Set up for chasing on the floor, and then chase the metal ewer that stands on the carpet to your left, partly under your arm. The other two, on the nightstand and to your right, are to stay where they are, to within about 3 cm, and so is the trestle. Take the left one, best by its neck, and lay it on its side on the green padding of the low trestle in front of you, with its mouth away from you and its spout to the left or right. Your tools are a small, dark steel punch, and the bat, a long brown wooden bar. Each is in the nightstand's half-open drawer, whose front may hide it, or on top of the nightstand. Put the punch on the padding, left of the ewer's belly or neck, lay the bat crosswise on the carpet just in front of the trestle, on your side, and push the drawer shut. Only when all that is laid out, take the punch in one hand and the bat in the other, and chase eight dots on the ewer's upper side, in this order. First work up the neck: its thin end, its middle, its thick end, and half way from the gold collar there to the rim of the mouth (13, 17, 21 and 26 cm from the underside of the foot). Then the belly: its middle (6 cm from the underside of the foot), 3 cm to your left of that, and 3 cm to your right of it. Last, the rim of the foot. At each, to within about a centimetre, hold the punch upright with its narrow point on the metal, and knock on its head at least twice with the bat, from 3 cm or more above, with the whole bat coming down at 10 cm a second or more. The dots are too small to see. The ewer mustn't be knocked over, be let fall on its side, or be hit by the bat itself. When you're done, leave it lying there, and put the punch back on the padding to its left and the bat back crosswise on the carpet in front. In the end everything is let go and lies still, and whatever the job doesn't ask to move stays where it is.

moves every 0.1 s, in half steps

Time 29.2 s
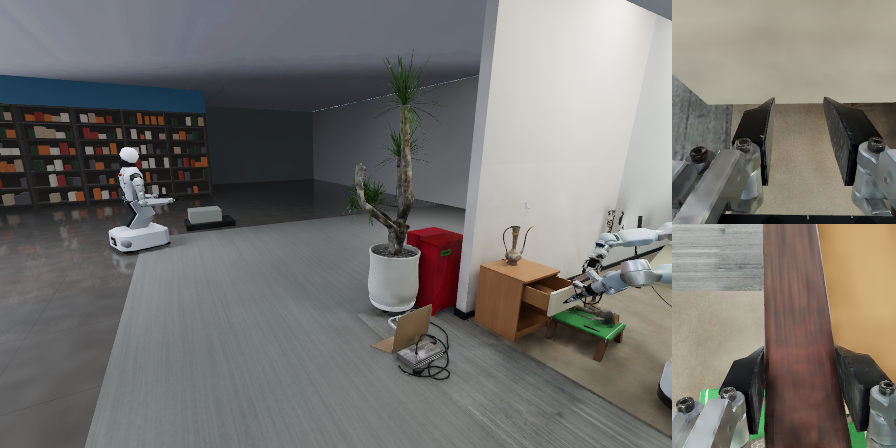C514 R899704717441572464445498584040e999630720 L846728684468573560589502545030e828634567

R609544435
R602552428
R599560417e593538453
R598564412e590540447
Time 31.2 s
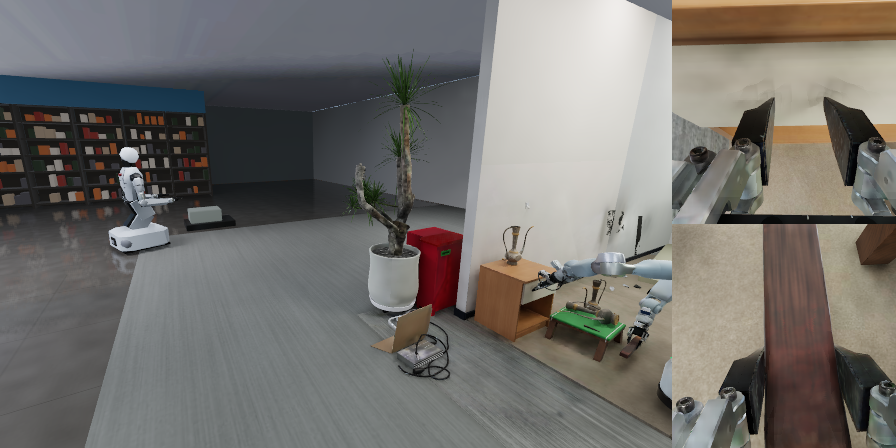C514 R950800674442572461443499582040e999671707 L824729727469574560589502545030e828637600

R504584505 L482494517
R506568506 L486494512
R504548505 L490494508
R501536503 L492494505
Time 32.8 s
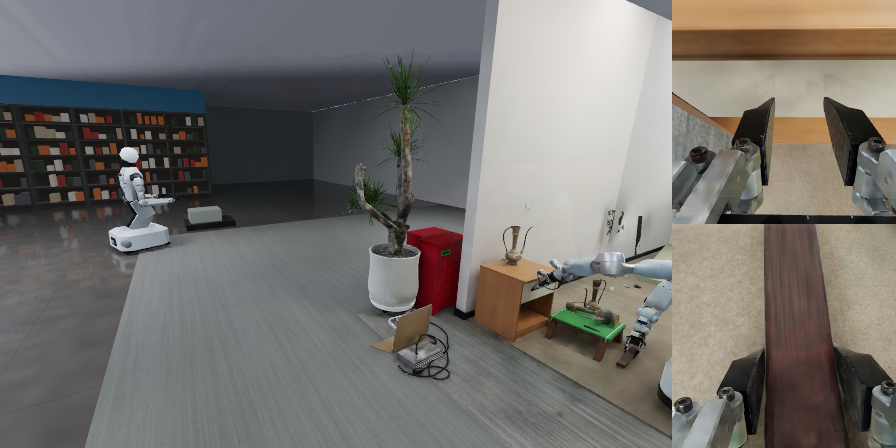C514 R950814675443572461443499582050e999681706 L824728724468576557588502547030e828637601

R500500500501500498526 L594520428479500488500
R502502501501500498509 L618536452476500486500
R500480500497500505500 L630540471474502485500e510524546
R502460501493500512500 L625544470474500485500e512530549
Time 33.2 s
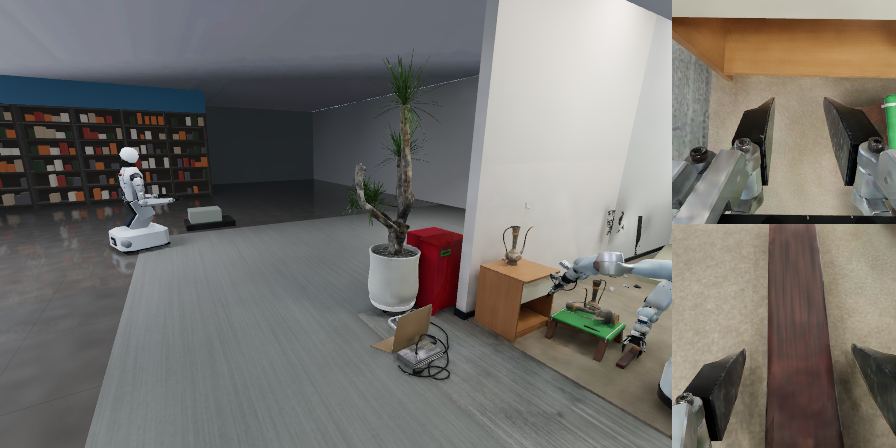C514 R949812675441570459442499582067e999681706 L845734714475587543587501549030e829638604

R509460508489500519500 L626546469475498483500
R513466510483500525500 L624544469475500483500
R520484514486502520500 L621544470474500485500
R520494514489502514500e510528476 L616544470476498486500
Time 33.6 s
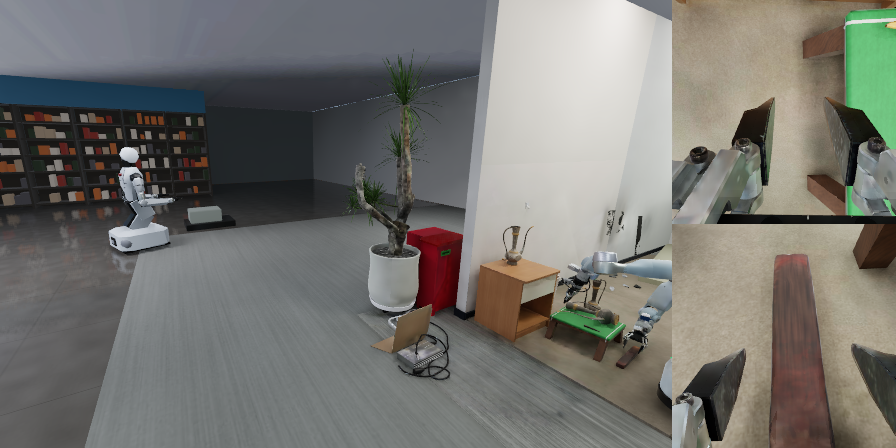C514 R951804676431554452442498582067e999682704 L869742709485595526586500550030e833642616

R509498508495500509500e513522478 L616544470476498486500e530550558
R504506509 L616544467474498485500e534560556
R501502503 L616552470475498483500
L608556472476498486500
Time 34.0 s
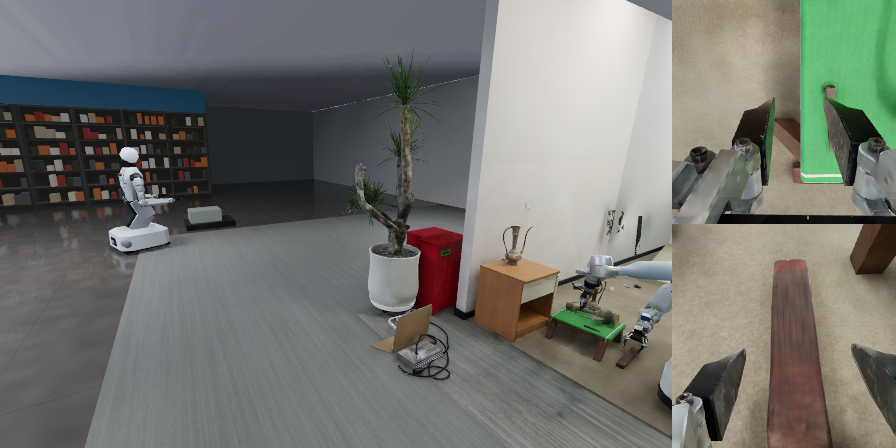C514 R952804677429552452443498582067e999684701 L892751703495599509585499552030e840652627

L586578473477498488500
Re514508485 L570596477479498488500e545588530
Re516510481 L547596477481498489500e539592512
L540584480485496491500
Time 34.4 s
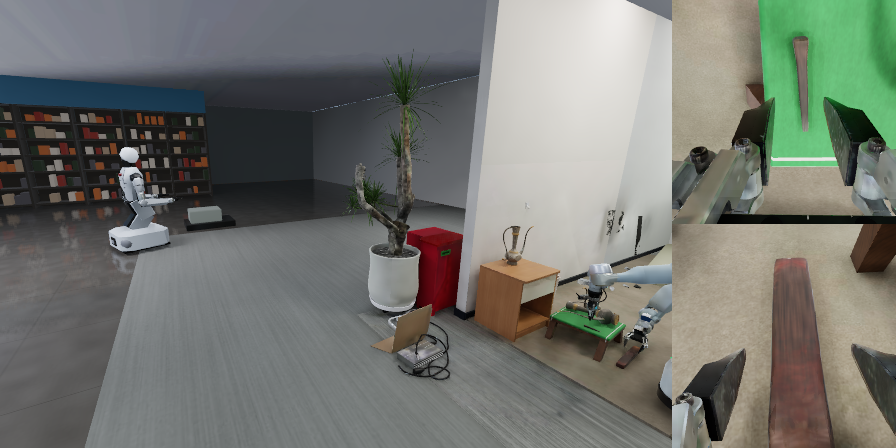C514 R952804677429552452443498582067e999685700 L905767699503600496585500553030e848665634

L521544492493498496500
L509516493
L501504494
L503504495
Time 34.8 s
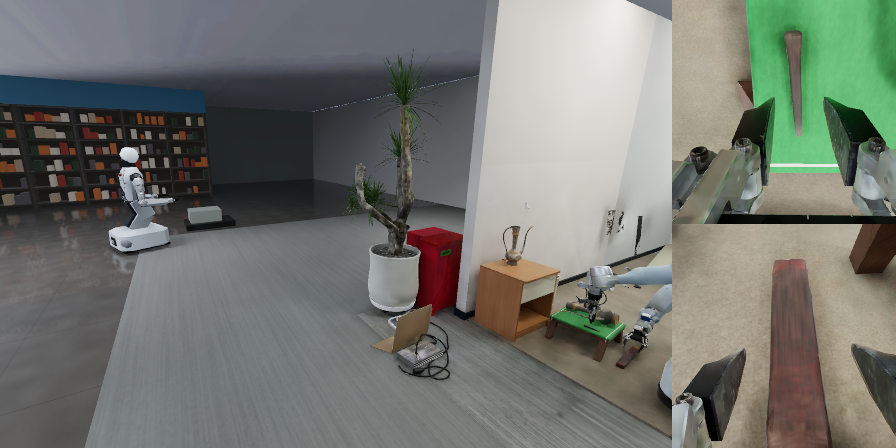C514 R952804677429552452443498582067e999685700 L906771699504600495584500554030e850668635

L503502495
L503502495
L503502495
L503502495
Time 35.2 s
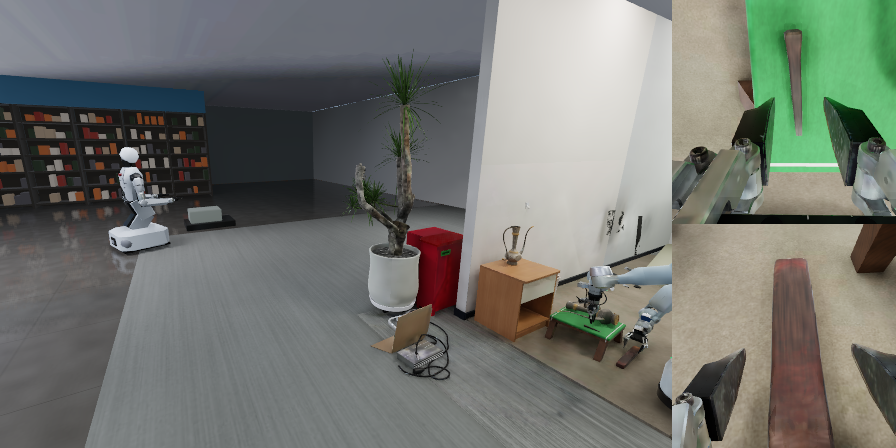C514 R952804677429552452443498582067e999685699 L906771699504600495584500554030e850668635

L502502497
hold
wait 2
R491520495 L497518501491498495500
R484538488 L495534504485498491500
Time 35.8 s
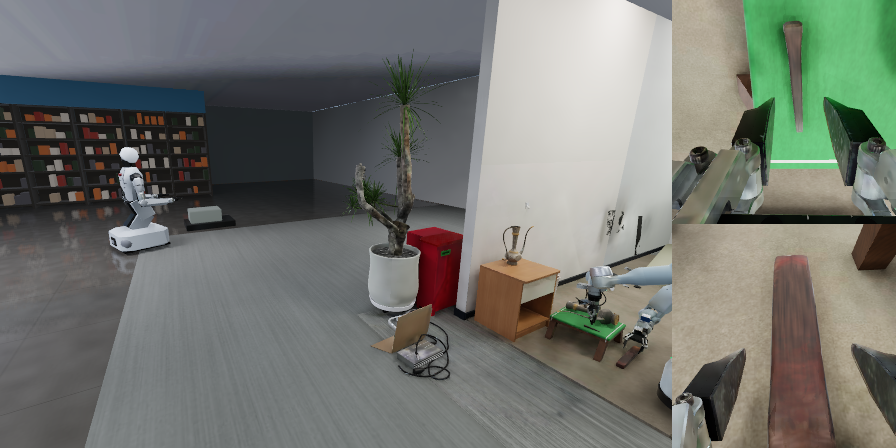C514 R951806676430552452443498582067e999687699 L907773698507599490585499553030e851669635

R482544487498502499494 L490538508486496492500
R490540494500502500494e485540475 L492534509490496494500e526542504
R496532500500502500492e493534473 L494528506493498496495e523542497
R495526501500502500495 L502526504497498498495
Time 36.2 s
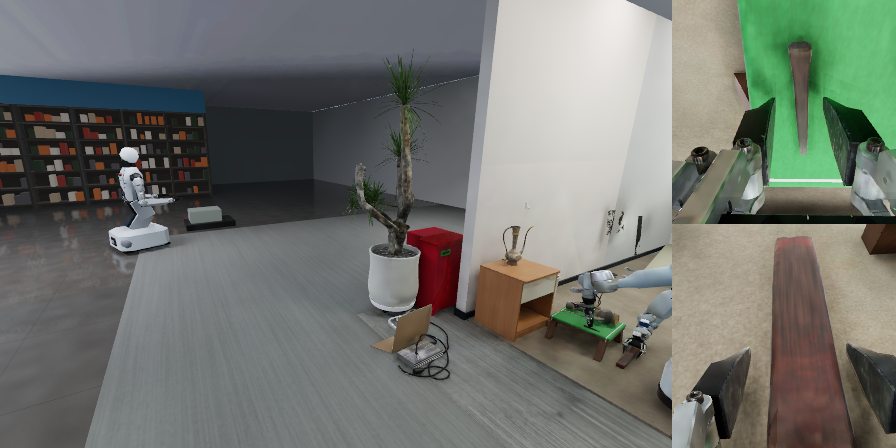C514 R949813674429552452443499582060e999694695 L906780699511598484584500555028e855675636

R496518502 L500518504500500500495
R498514503 L502512504
R501508503 L501508503
R499504502e503508490 L501506503e505514496
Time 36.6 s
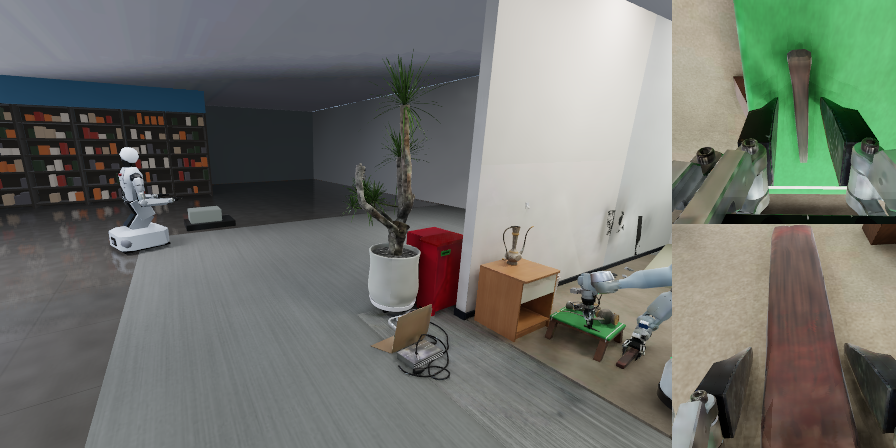C514 R949815674429552452443498582058e999696694 L906781699511598484584500554025e856676637

Re506506490 L502506501e503514495
L501506498
L500506500
L501506498
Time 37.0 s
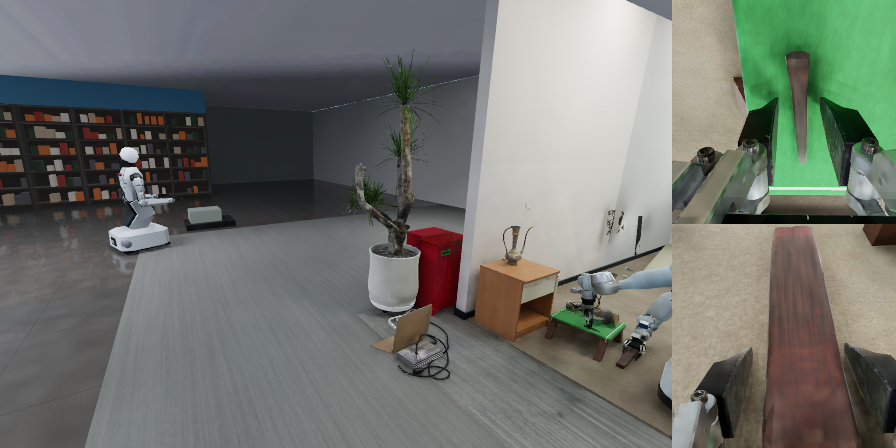C514 R949816674429552452443498582058e999696693 L906781699511598484584499554025e856677636

L501506498
L501506498
L501506498
R499500502500500500460 L501506498500498500475
R500500500500500500460 L501506498500498500475
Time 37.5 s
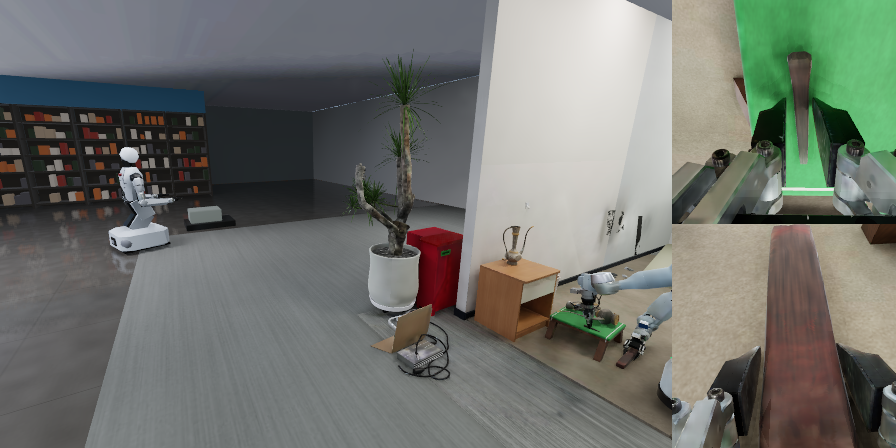C514 R949816674429552452443498582044e999696693 L906781699511598484584499554013e856677636

R498500499500500500460 L501502498500498500485
R498500499500500500460 L500502500500498500491
R498500499500500500460 L500502500500500500491
R498500499500500500460 L500502500500500500491
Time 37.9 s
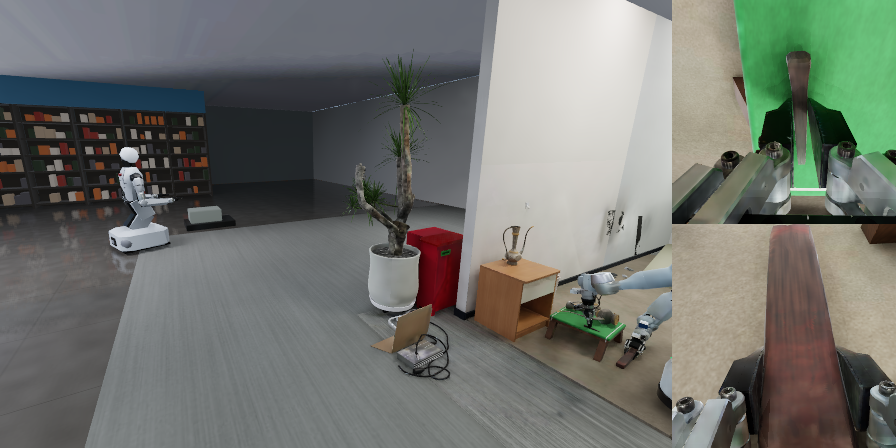C514 R949816674429552452443498582040e999695693 L906781699511598484584499555010e856677635

R509452501 L502474501506502501491
R519406504 L501446503511504504491
R534382518 L506432513522508506491
R536384522e581422497 L515436521528510508491
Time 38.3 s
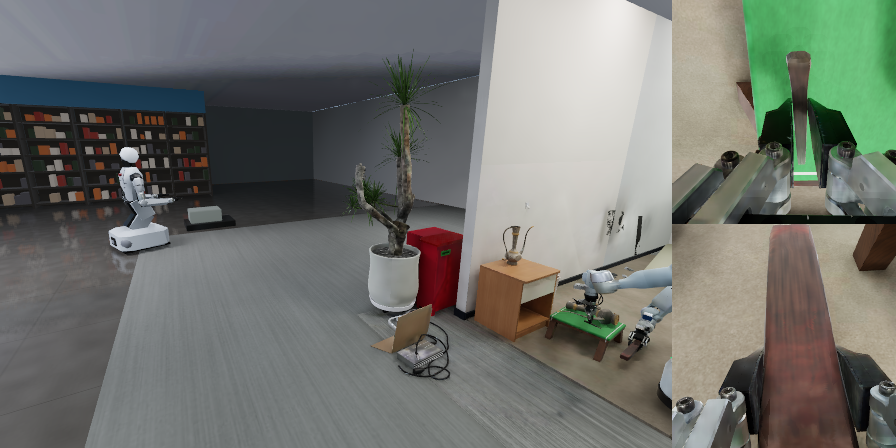C514 R955800677430553452443499582040e999683695 L905772700507600494585497552010e851674632

R546392528e577426488 L524446519533512508491
R550396533 L528450524534514509491
R553398532 L527452521534514509491
R554396535 L527452521534514509491
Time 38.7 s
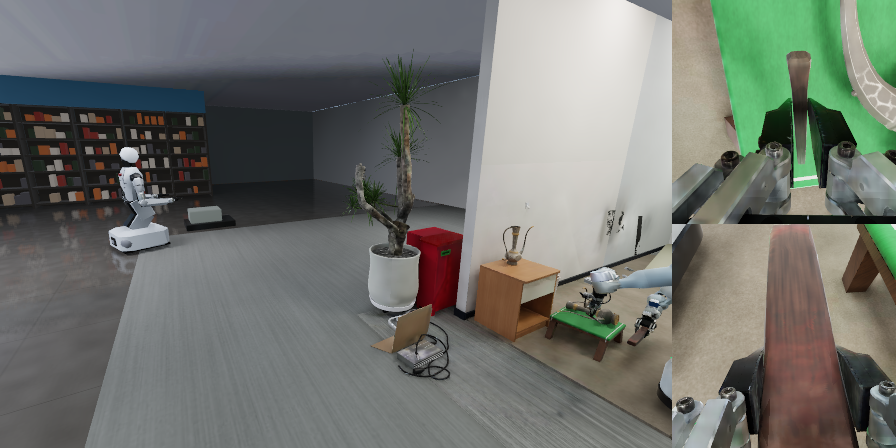C514 R967781684430553452443499582040e999667693 L909763706500598518590492544010e847672628

R551396540 L525452520534514509491
R547400542 L527452521534514509491
R526406558501504503490e535444477 L528454519534514509491
R511412572501508503490e527456479 L526454518534514509491
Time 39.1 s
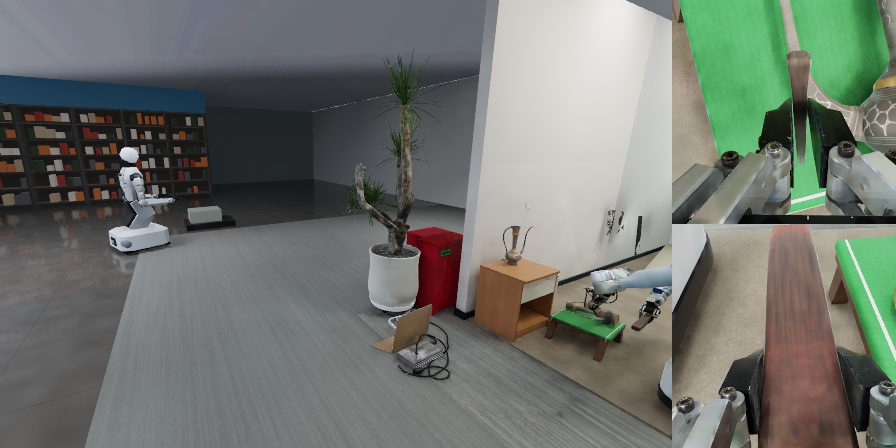C514 R976762694429553453445500583040e999654690 L913754711496590542594489533010e844671625

R492416586502512504490 L526462518533514511491
R489422592502514501490 L527468521533514511491
R482420596502514501490 L532484521534512509491
R483422597503514502490 L532496524533512508491
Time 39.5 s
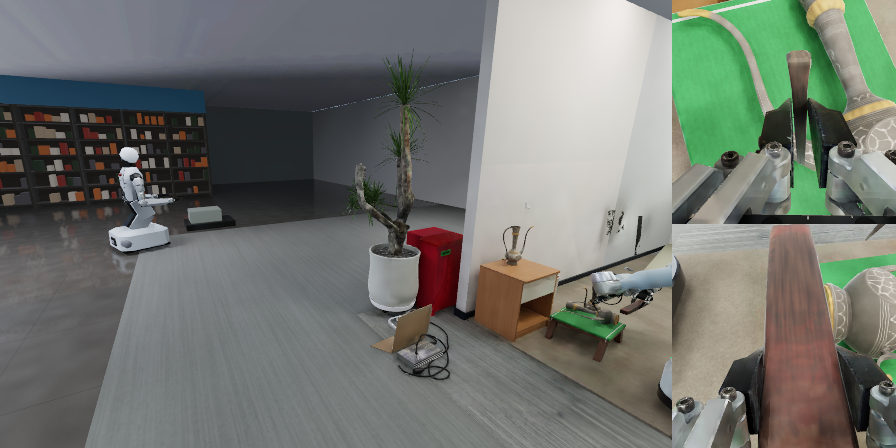C514 R974747711425552460453500588040e999649688 L918748717494576565597489521010e844672624

R486422601503514502490 L535504523532514510491
R488422602502514501490 L533502527532512510491
R477426596503514502490 L531506526532512510491
R470432589503514502490 L528506526532512510491
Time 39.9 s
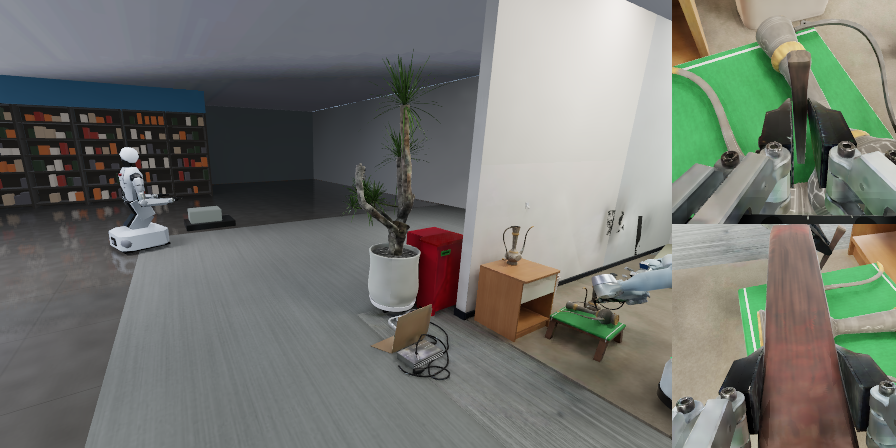C514 R971733730421553468462499592040e999647689 L924747723496557582599492510010e848677625

R440450557501512503490 L527508525532512510491
R413466536502510504490 L527508528533512511491
R388480507501506503490 L526510530532510512491
R379484495501504503490e472546523 L525512529531510511491e532542501
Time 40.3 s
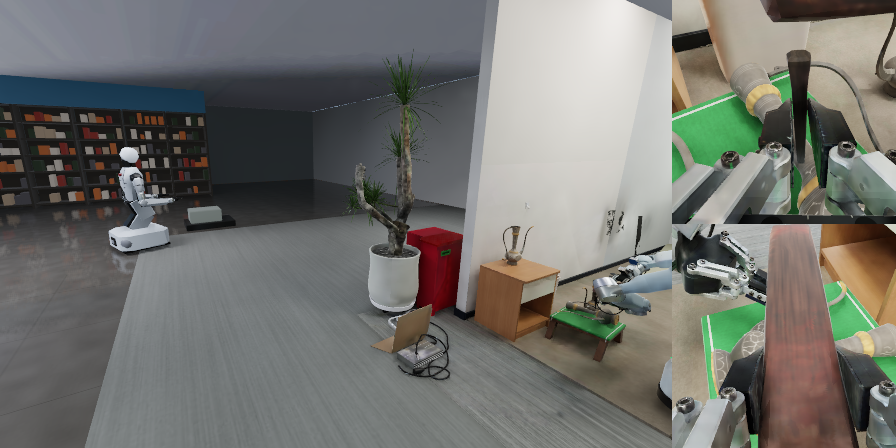C514 R954729737419553474469499595040e999652693 L931747729500535594600499500010e853683627

R377490484e468552523 L520516521527508509491e529542494
R379494476500502504490 L513528513522506506491
R401500475 L508518507511504504491
R419498475 L498510503
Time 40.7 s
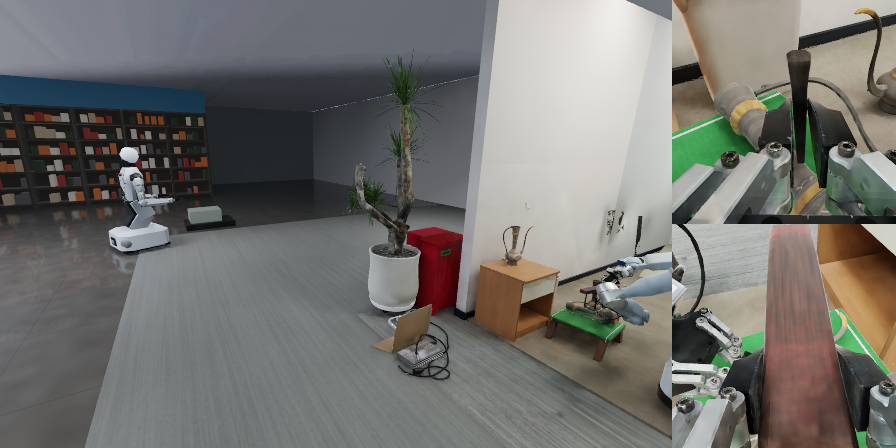C514 R932730733419553476471499596040e999661697 L933751731503524597600503496010e857688626

R457498486 L500496504
R484494492 L501496503
R499496502 L501496503
R499496502 L500496504
R499496502 L501496503
R499496502
R499496502
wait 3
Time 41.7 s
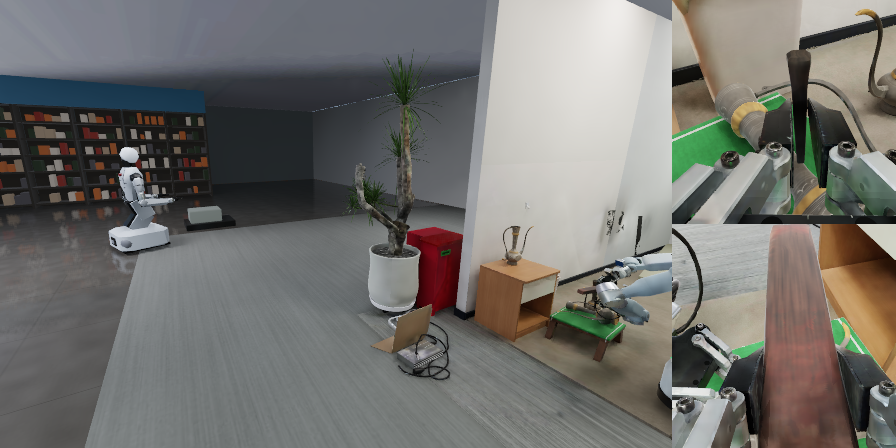C514 R928729732418552475470499595040e999663699 L933751732503523597600503496010e857688627

R501514505 L499506506
R501532510 L500510512499500497491
R501542505 L499514509
R503538499 L499514502
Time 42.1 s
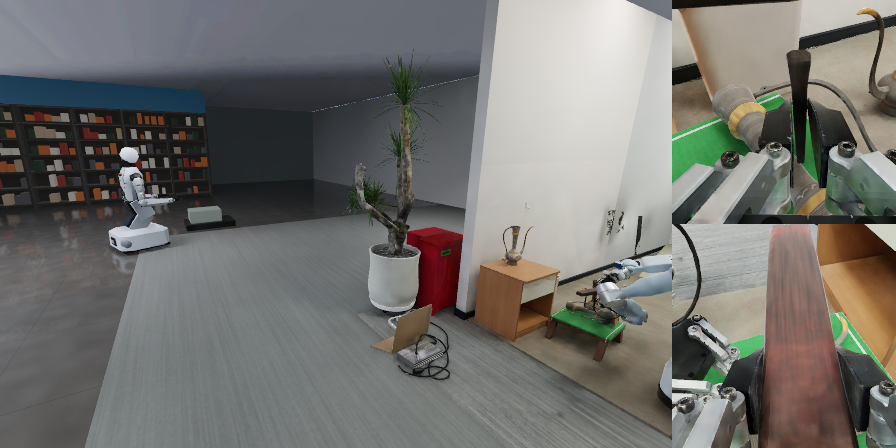C514 R928734733418552475470498595040e999664699 L933752734503523597600503496010e858689627

R501528498 L501514498
R500522500 L501514498e506516487
R500514500 L501510498e506516487
R500508500 L495508497
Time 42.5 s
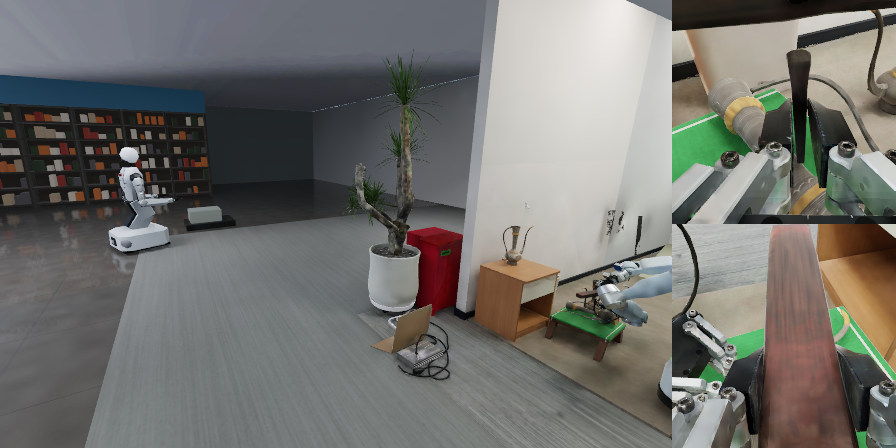C514 R929737733418552475471499596040e999666699 L934754734503524597600502496010e859691626

R501504498 L496504500
R499504497 L498504499
R499504497 L498504499
L499504497
